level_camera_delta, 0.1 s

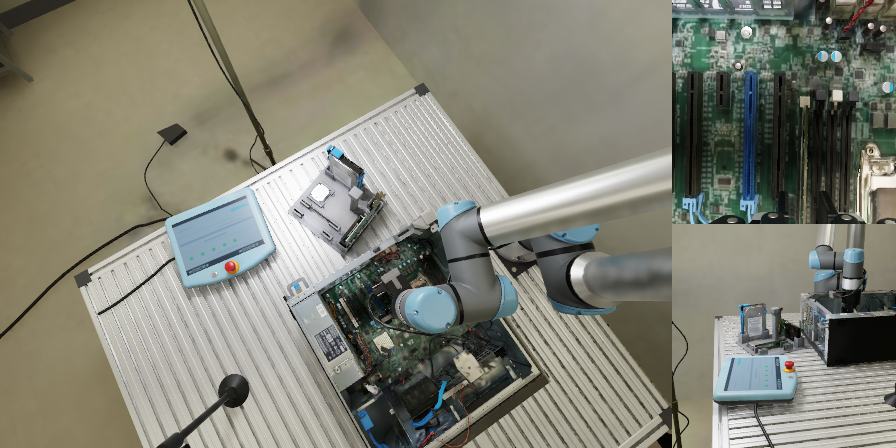R 159 847 -15, 0 100 0, 85 0 52, 22. Camera 896, 0 97 24, 100 0 0

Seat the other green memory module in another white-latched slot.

R500494500500500501499
